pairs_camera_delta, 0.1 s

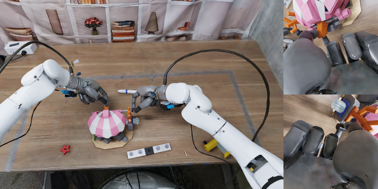R -34 64 918, -47 77 44, 7 53 -84, 11, tips -43 -154 230, -43 -173 230, -14 -138 140, 5 -143 133, 21 -150 124. L -146 43 904, 55 82 16, -16 -8 98, 12, tips -61 157 217, -61 177 217, -32 150 130, -10 154 129, 2 168 110. Camera 875, 0 -57 -82

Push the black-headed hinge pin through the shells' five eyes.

R: position x=-5 y=+1 z=+1 rotation rx=+0.0 ry=-0.1 rz=-0.1 grip=-9 thumb thumb_x=+0 thumb_y=+0 thumb_z=+0 ring ring_x=+0 ring_y=+0 ring_z=+0 | L: position x=+0 y=+0 z=+0 grip=-7 thumb thumb_x=+0 thumb_y=+0 thumb_z=+0 middle middle_x=+0 middle_y=+0 middle_z=+0
